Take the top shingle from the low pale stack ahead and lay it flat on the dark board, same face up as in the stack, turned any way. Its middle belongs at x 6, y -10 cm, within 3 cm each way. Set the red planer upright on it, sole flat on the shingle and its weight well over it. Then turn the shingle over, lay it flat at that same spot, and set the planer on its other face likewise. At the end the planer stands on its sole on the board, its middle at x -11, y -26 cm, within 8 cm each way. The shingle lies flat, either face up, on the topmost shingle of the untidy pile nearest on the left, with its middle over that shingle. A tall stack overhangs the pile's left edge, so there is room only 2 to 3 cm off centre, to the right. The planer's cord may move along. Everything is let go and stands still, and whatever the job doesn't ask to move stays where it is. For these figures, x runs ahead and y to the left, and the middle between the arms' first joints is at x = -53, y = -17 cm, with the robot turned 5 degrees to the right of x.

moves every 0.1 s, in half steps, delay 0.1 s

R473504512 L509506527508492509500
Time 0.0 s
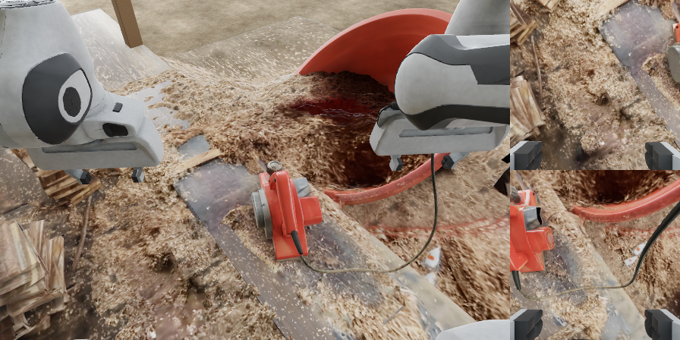C546 R567605351499600498600501504078e570518237 L432605346500600499600500503079e437518232

R447510526500496500500 L520512556517484517500
R447510526 L520512553515484519500
R428516535 L523522564516482523500
R421520542499498501500 L521524574518478527500
R433518537 L513522565515482522500
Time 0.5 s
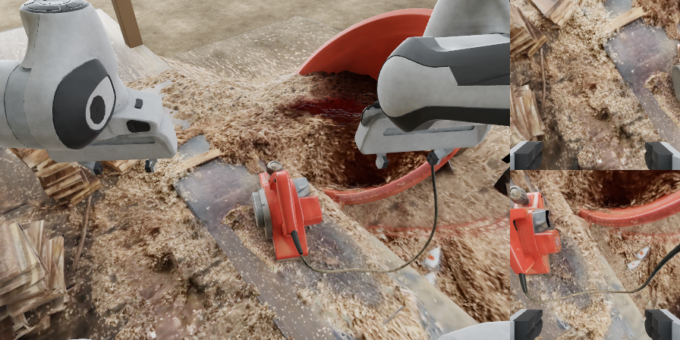C546 R560605354500600500600500507078e571517240 L436605353491599509599508511079e439517235

R431520538 L507524577514484523500
R431520538499498501500 L498524588514488523500
R433520539 L494524592514488523500
R430520539 L482526597511498520500
R427520539497498503500 L469528598505506517500
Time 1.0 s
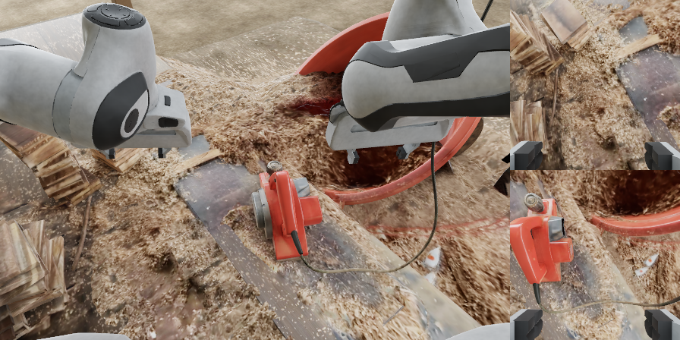C546 R549607359501600501600499510078e570514249 L437607366475595519596521521079e443514247

R427520539 L458528601502512514500
R424520539 L445526599498518513500
R423522541497498503500 L438526595496522510500
R423522541 L434526593491528508500
R423524541497498503500 L431526590490532507500
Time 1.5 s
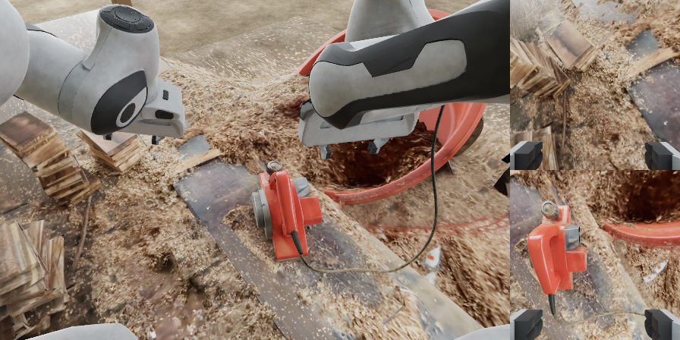C546 R537609365501600501599499512078e568513258 L429610381468592523595530513079e441512263

R424524539 L429526590490534507500
R425524541497498503500 L426526590491534508500
R427532539 L426526590491534508500
R430538537 L426526590491534508500
R431544535499500501500 L427526589491534508500
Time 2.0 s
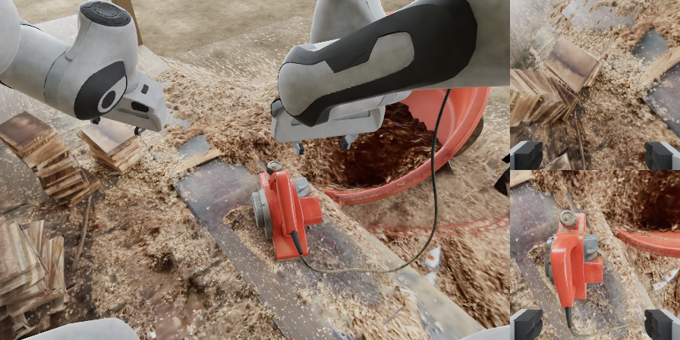C546 R526612370500600501599500515078e565512268 L416612395468591524594535493079e435513277

R440556530 L427526589491534508500
R447564526 L426526590491536508500
R454570522 L426526590491536508500
R459574517 L424526592491536508500
R460576516 L424528592491536508500
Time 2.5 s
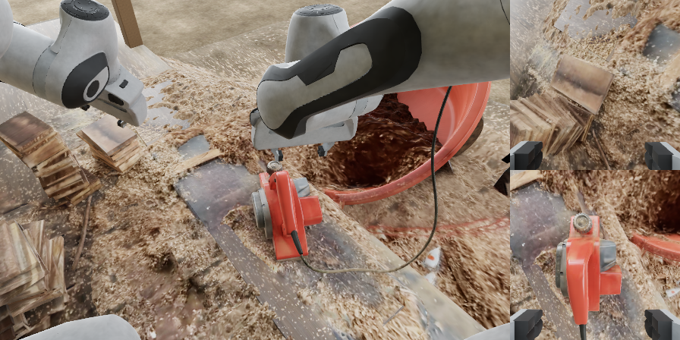C546 R516620374499600500599501515078e562513279 L403614408468591526588538473079e429517290

R461576515 L426528593491536508500
R471558513 L426528593491534508500
R480538511 L426528593491534508500
R487520510 L429526587491532508500
R490510510 L445524569493526507500
